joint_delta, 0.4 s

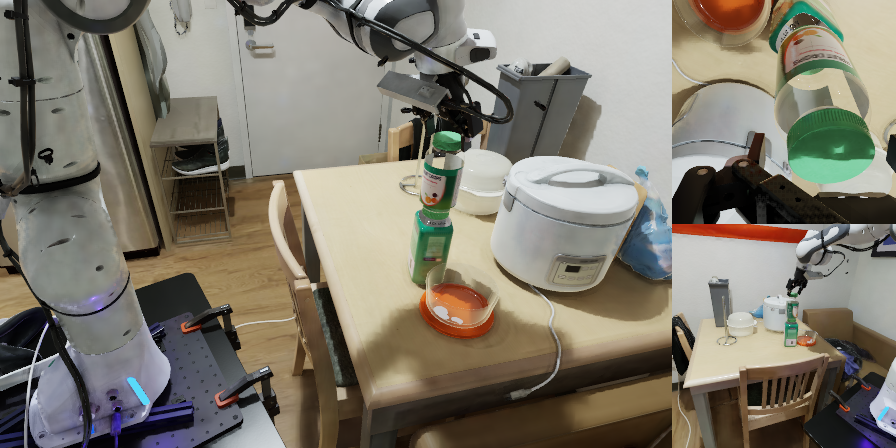R joints 0 5 -6 -108 5 133 -14, 665 -66 343, 33 2 -95, -6 100 0, 88. Camera 42 -596 680, 46 68 -56, 83 -55 1

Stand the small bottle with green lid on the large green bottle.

R499460499525491434506500
